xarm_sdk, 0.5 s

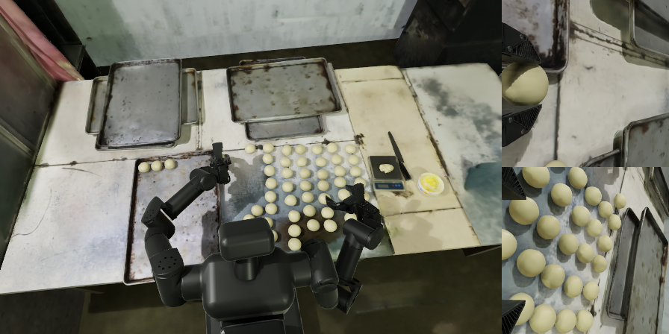R 378 -438 139, 76 31 -57, 38 -92 0, 108. L 651 97 76, 74 6 -66, 8 -100 -1, 53. Camera -122 -14 1347, 48 -3 -88, -9 -100 -1
right.set_servo_cartesian([378.2, -438.4, 139.1, 179.7, -55.3, 22.8])
right.set_gripper_position(850)
left.set_servo_cartesian([650.9, 96.6, 76.3, -179.3, -48.4, 3.8])
left.set_gripper_position(416)

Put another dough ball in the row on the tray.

left.set_servo_cartesian([660.0, 195.3, 74.8, -179.7, -48.2, 25.7])
left.set_gripper_position(399)
